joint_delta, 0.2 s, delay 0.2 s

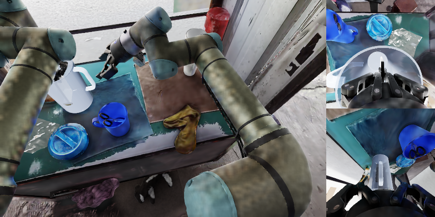R joints 107 -62 67 -114 -43 -64, 616 225 1086, 0 77 -64, -100 0 0, 87. L joints 85 -75 73 -89 -86 -8, 614 408 1036, 1 9 -100, -6 99 8, 11. Camera 150 -1 1607, 48 -2 -88, -3 -100 0

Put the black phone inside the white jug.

R500500500500500500501 L502504518480500501490
